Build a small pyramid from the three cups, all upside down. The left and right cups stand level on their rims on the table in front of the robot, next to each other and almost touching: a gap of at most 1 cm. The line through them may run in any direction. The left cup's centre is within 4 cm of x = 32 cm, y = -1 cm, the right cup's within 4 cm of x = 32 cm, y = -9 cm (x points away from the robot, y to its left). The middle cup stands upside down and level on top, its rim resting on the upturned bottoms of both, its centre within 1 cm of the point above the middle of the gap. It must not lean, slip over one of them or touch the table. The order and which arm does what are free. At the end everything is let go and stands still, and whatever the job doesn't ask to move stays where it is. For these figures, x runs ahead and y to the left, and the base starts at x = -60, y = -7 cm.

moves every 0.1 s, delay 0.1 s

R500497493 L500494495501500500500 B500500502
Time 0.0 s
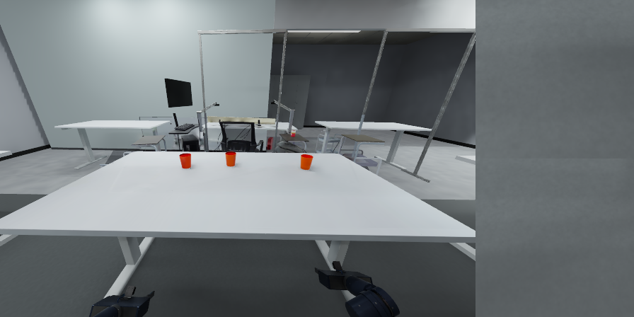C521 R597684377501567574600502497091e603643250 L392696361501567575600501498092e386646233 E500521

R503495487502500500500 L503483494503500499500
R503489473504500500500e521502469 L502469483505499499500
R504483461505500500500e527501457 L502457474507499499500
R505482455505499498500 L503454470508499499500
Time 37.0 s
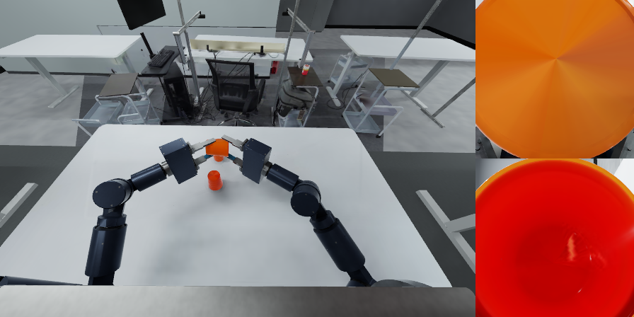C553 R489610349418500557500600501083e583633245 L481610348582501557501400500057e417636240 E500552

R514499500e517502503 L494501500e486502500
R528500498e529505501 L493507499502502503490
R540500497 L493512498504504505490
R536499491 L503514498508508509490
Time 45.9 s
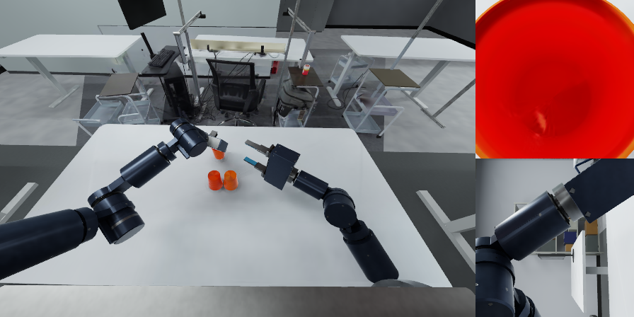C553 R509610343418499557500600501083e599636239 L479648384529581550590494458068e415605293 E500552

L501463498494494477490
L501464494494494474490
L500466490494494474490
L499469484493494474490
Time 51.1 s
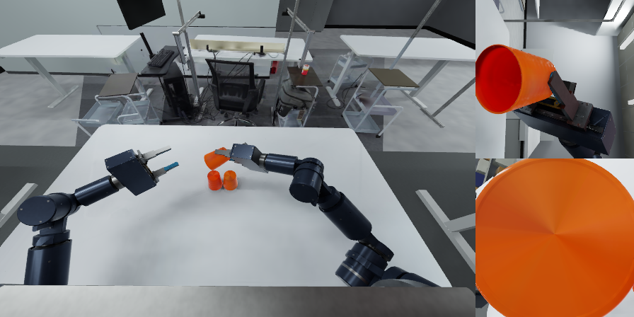C553 R485619345416536541549582529056e592625268 L445611337582501558501400500082e391637230 E500552

R495510498510490478490 L496500497
R497510499510491478490
R498511499509491478490
R498511499509491478490
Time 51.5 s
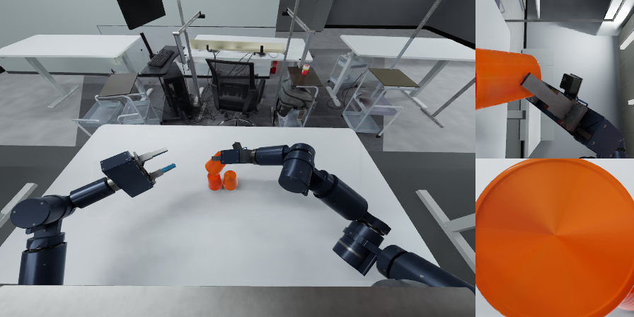C553 R483625344427557537568556547056e590614281 L444611336582501557501400500082e390637228 E500552

R498510500510491478490
R499511500509491479490
R500510500509491479490
R500509500509491478490
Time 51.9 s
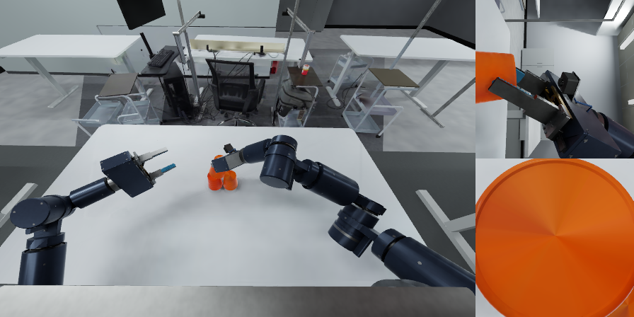C553 R483630344444574538574524563056e583604289 L444611336582501557501400500082e390637228 E500552

R500507500507493483490e478483503
R500505500505495488490e483491499
R501504500502498494490
R500501500
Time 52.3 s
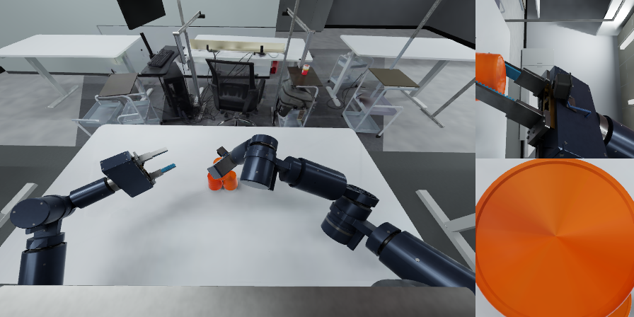C553 R483634344458581540570501571056e576597291 L444611336582501557501400500082e390637228 E500552

hold
Le505500501
Le505500501
hold
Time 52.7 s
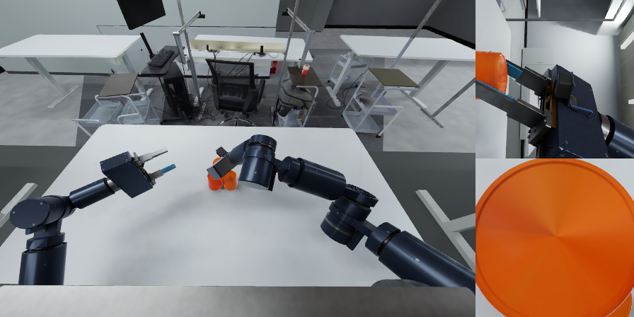C553 R483634344458581540570501572056e575597291 L444612335582501557501400501082e391637228 E500552

hold
hold
R500503500
R500505500
R500505500
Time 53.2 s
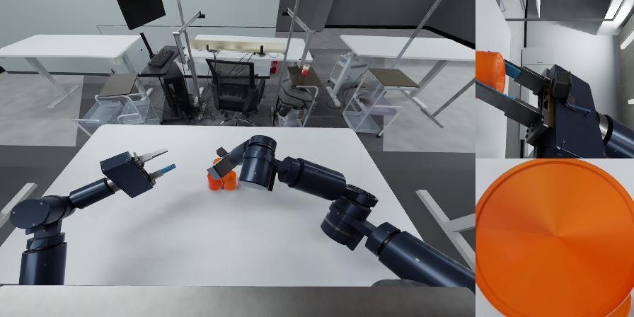C553 R483635344458582540570500571056e576597291 L444611335582501557501400501082e391637228 E500552

R500505500
R500504500
R500503500
hold
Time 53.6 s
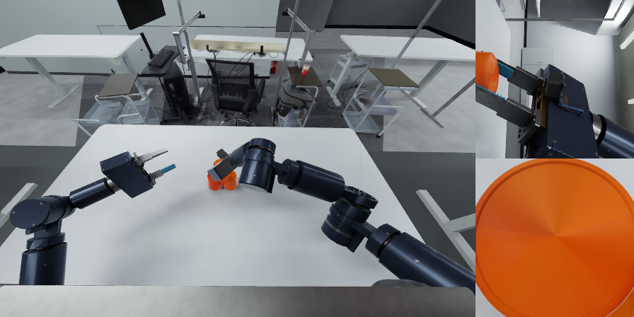C553 R483637344458582540570501571056e576598290 L444611335582501557501400501082e391637228 E500552

hold
hold
hold
R500499500500499499521
R500499500500499499521
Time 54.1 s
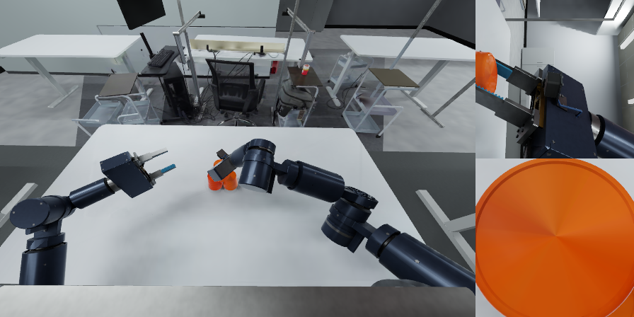C553 R483637344459582540570500572059e576598290 L444611335582501557501400501082e391637228 E500552

R500500500500500500514
hold
R500492500
R500485500
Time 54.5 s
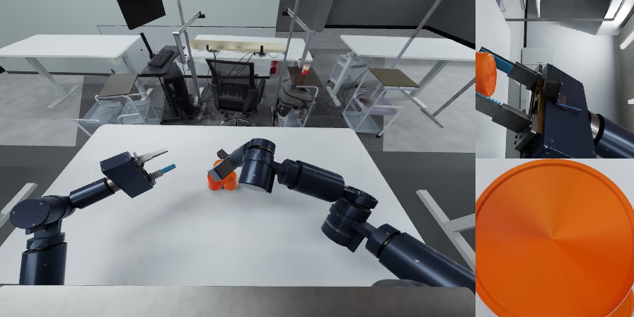C553 R483637344459582540570500572077e576597290 L444611335582501557501400501081e391637228 E500552

R501470500
R502457499
R516459493
R531466488
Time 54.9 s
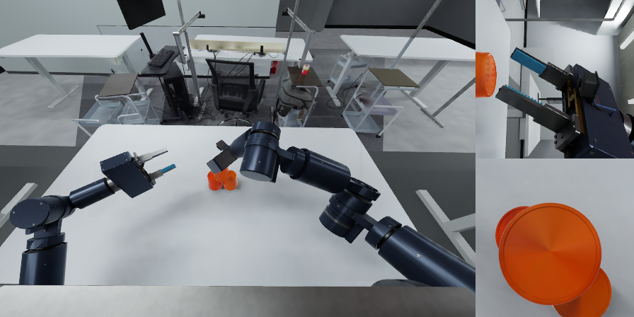C552 R482623346459582540569500572077e573592296 L441611338582501557501400501081e388636231 E500552

R540481485e520516498
R546492482e522525493
R541498483
R534498488
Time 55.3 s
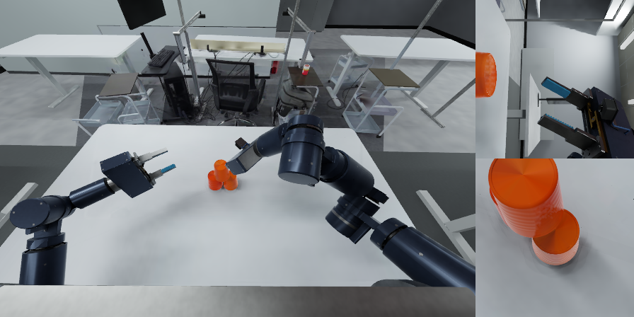C552 R499615339459582540569500572077e581597296 L441611338582501557501400501081e388636231 E500552

R523498492
R514499495
R506500497e500506496
Re497504496
